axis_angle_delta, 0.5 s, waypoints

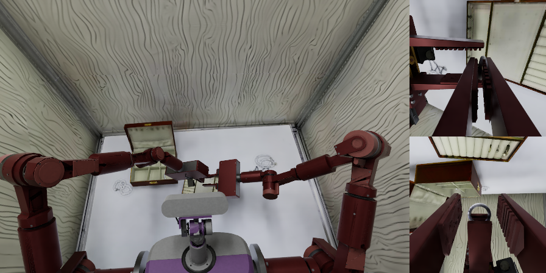R 370 -38 145, 13 85 -50, -99 14 -1, 32. L 373 -16 162, -7 -50 -86, 13 85 -50, 4. Camera 52 -20 1142, 48 -2 -87, -6 -100 -1

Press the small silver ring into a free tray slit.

right rotation: 0.13 0.85 -0.50 0.1; gripper: 3.0
left position: 0.0 0.2 1.7; rotation: 0.87 0.03 0.50 0.3; gripper: 0.0
